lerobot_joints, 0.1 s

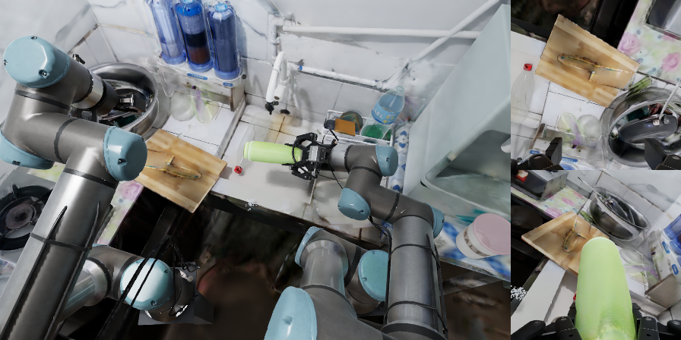R joints 61 -125 150 -121 -35 62, 368 -89 214, 45 69 -56, 86 -17 48, 55. L joints 71 -126 112 -103 -81 -15, 378 348 421, 47 1 -88, 2 100 3, 88. Camera -136 36 986, 51 -3 -86, -4 -100 1
{"right_j1.pos": 61.2, "right_j2.pos": -124.9, "right_j3.pos": 150.2, "right_j4.pos": -121.1, "right_j5.pos": -34.5, "right_j6.pos": 61.8, "right_grip.pos": 62, "left_j1.pos": 71.3, "left_j2.pos": -125.8, "left_j3.pos": 112.2, "left_j4.pos": -103.2, "left_j5.pos": -80.8, "left_j6.pos": -14.7, "left_grip.pos": 100}

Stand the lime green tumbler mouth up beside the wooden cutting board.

{"right_j1.pos": 61.2, "right_j2.pos": -124.9, "right_j3.pos": 150.2, "right_j4.pos": -121.1, "right_j5.pos": -34.5, "right_j6.pos": 61.7, "right_grip.pos": 17, "left_j1.pos": 71.2, "left_j2.pos": -124.4, "left_j3.pos": 113.3, "left_j4.pos": -106.2, "left_j5.pos": -83.2, "left_j6.pos": -18.4, "left_grip.pos": 100}
